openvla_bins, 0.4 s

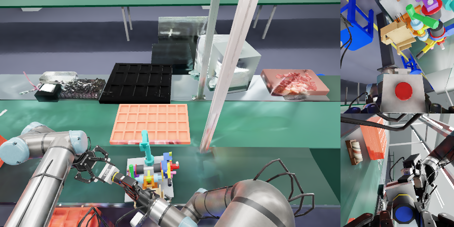R -194 253 700, -82 -41 41, 3 -73 -68, 37. L -239 231 704, 83 54 17, 41 -78 47, 61. Camera 974, 0 -68 -73

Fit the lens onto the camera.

128 128 128 88 114 141 0 128 128 128 128 128 128 60
